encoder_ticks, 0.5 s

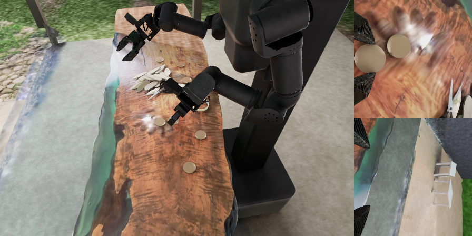R joints 7 -8 -18 -116 10 46 41, 492 -324 179, 79 24 -56, 28 -96 -1, 95. L joints 15 9 -38 -123 -28 74 -24, 258 14 32, 32 -30 -90, -69 -72 0, 53. Camera 371 778 917, -11 -65 -75, -99 17 0
2123,1962,1847,723,2160,2576,2512,95,2223,2151,1620,653,1733,2892,1776,53

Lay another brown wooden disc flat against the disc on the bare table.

2123,1962,1847,723,2160,2576,2512,95,2205,2152,1611,700,1794,2867,1833,40
